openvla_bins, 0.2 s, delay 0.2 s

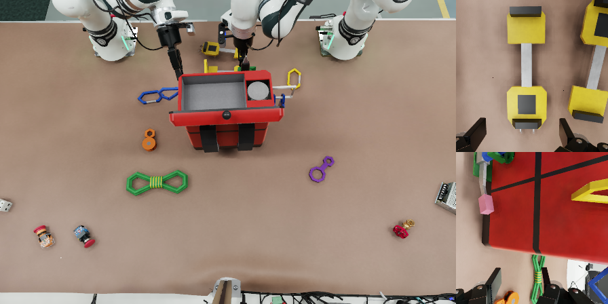R -172 -271 988, 23 94 27, 6 26 -96, 54. L 58 -375 1129, 1 33 94, 2 -94 33, 89. Camera 1039, -2 -33 -94

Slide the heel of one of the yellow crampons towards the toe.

128 128 128 128 128 128 153 128 133 142 128 128 128 255
